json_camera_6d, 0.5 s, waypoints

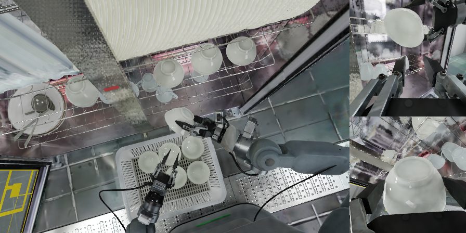R 25 6 822, -86 -37 35, 45 -21 87, 95. L -3 134 853, 39 -92 9, 92 38 -13, 31. Camera 1318, 0 -22 -98
{"right": {"position": [0.025, 0.006, 0.822], "rotation": [0.248, -0.904, -0.349, 0.446, -0.213, 0.869], "gripper": 0.095}, "left": {"position": [-0.003, 0.134, 0.853], "rotation": [-0.086, -0.132, -0.988, 0.917, 0.377, -0.130], "gripper": 0.031}}

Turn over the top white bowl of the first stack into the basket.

{"right": {"position": [0.018, 0.016, 0.843], "rotation": [0.365, -0.929, -0.060, 0.219, 0.023, 0.975], "gripper": 0.054}, "left": {"position": [0.007, 0.127, 0.852], "rotation": [-0.113, -0.040, -0.993, 0.891, 0.437, -0.119], "gripper": 0.030}}
